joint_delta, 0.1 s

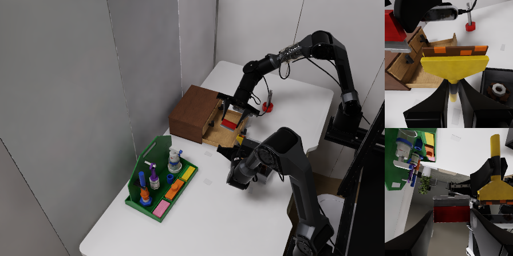R joints 16 118 -76 81 64 41, 368 1 195, 1 93 -36, -96 -9 -26, 52. L joints -19 118 -41 61 -58 0, 314 23 106, 29 -88 -37, -95 -20 -26, 13. Camera 95 842 1046, 32 -63 -71, -89 -45 0

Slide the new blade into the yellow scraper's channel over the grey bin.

R500500500500500500490 L490508489529494487488
